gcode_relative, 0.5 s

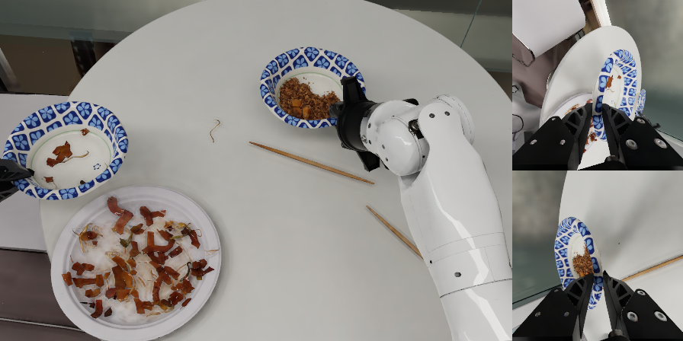R 636 -156 99, 65 31 -70, -63 -29 -72, 8. L 493 312 149, 49 -50 -72, 51 -51 70, 8. Camera 67 -17 827, 54 -1 -84, -2 -100 0

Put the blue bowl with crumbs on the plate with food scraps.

T1 G91 G1 X-19.9 Y20.0 Z-0.9 A0.0 B0.1 C-0.1 S1.7
T2 G91 G1 X0.0 Y0.0 Z0.0 A0.0 B0.0 C0.0 S6.9
